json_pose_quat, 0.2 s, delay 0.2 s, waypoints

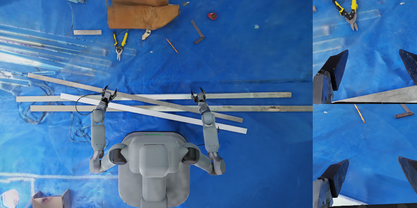R 405 -331 218, 74 22 -63, 32 -94 5, 70. L 423 331 224, 74 -28 -61, -38 -92 -4, 70. Camera 387 -6 2408, -5 -1 -100, -1 -100 1
{"right": {"position": [0.405, -0.331, 0.218], "rotation": [0.046, -0.889, -0.160, -0.426], "gripper": 0.070}, "left": {"position": [0.423, 0.331, 0.224], "rotation": [0.067, 0.878, -0.184, 0.438], "gripper": 0.070}}

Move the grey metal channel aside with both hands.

{"right": {"position": [0.375, -0.311, 0.188], "rotation": [0.041, -0.898, -0.261, -0.353], "gripper": 0.069}, "left": {"position": [0.423, 0.371, 0.194], "rotation": [0.054, 0.871, -0.320, 0.370], "gripper": 0.069}}
